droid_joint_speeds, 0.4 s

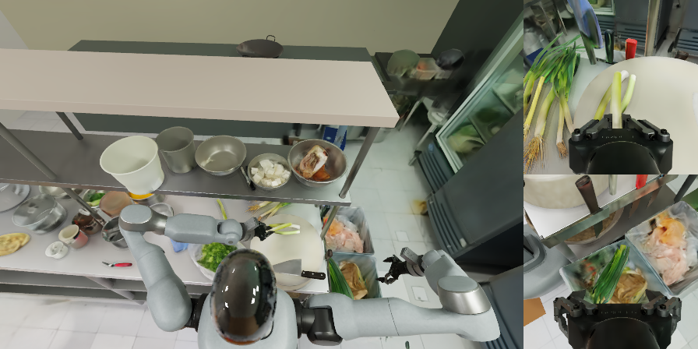R joints -72 -31 -20 87 61 18 -49, 269 -585 97, 20 32 -93, 84 -55 -1, 100. L joints -30 -47 84 -124 -94 26 -23, 415 -73 160, 39 -61 -69, -89 -44 -12, 15. Camera -116 -41 1249, 63 3 -77, 5 -100 0

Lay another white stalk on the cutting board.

[0.00, 0.00, 0.00, 0.00, 0.00, 0.00, 0.00, 0.01, -0.13, -0.16, 0.19, 0.22, 0.53, -0.15, 0.75, 1.00]
